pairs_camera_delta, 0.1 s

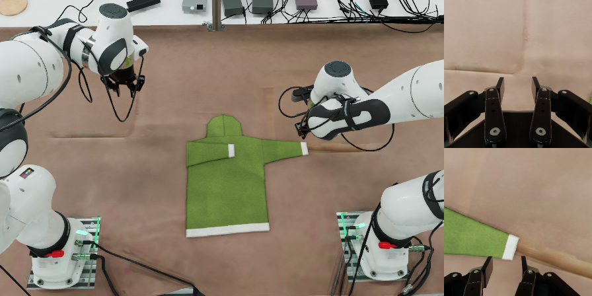R 316 -50 1181, 1 45 89, 95 -28 13, 43. L -335 -189 1125, -17 45 88, 99 5 16, 42. Camera 1125, 1 -45 -89

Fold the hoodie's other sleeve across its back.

R: position x=-2 y=+16 z=+15 rotation rx=-0.5 ry=+1.9 rz=+6.8 grip=+1 | L: position x=-28 y=-14 z=+7 rotation rx=+0.4 ry=+4.8 rz=-0.2 grip=+1
